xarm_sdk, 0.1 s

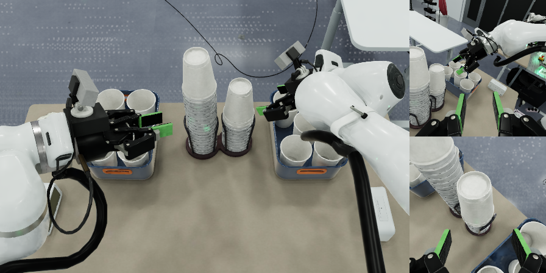R 631 -159 262, 45 58 -68, 76 -65 -5, 89. L 426 85 455, 41 -88 -25, -82 -48 33, 44. Camera 0 -4 1058, 55 1 -83, 0 -100 -2
right.set_servo_cartesian([631.4, -158.5, 262.4, -176.0, -47.1, 46.5])
right.set_gripper_position(850)
left.set_servo_cartesian([425.9, 84.8, 454.9, 127.9, -65.6, -10.1])
left.set_gripper_position(416)

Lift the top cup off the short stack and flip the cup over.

right.set_servo_cartesian([644.0, -137.3, 283.8, -178.9, -58.1, 55.0])
left.set_servo_cartesian([426.0, 84.9, 454.7, 127.8, -65.6, -10.1])
left.set_gripper_position(417)
